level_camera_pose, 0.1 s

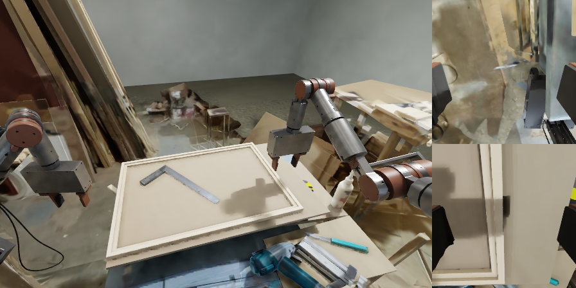R 254 485 593, 0 100 0, 97 0 25, 72. L -449 507 437, 1 100 1, 100 -1 2, 72. Base. Head 0 34. Camera 652, 0 55 83, 100 0 0
R564621398500600500597500525072 L388627359501600501600499502072 B500500500 E500500

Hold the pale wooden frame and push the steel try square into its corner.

B510502500
